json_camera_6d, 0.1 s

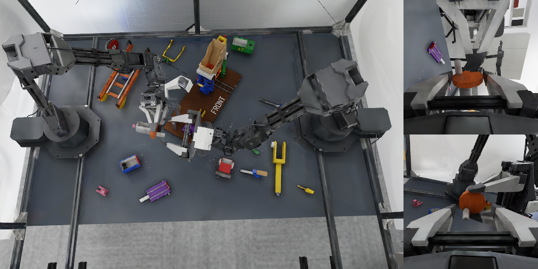R -108 -11 818, -98 -18 6, 18 -98 -2, 62. L -143 -19 825, 6 100 -3, -9 -3 -100, 55. Camera 968, -1 -30 -95
{"right": {"position": [-0.108, -0.011, 0.818], "rotation": [-0.060, 0.007, -0.998, 0.180, -0.983, -0.018], "gripper": 0.062}, "left": {"position": [-0.143, -0.019, 0.825], "rotation": [0.994, -0.061, -0.089, -0.090, -0.026, -0.996], "gripper": 0.055}}

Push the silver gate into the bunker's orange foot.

{"right": {"position": [-0.109, -0.010, 0.821], "rotation": [-0.066, 0.010, -0.998, 0.177, -0.984, -0.022], "gripper": 0.062}, "left": {"position": [-0.143, -0.019, 0.825], "rotation": [0.994, -0.060, -0.090, -0.091, -0.026, -0.995], "gripper": 0.015}}
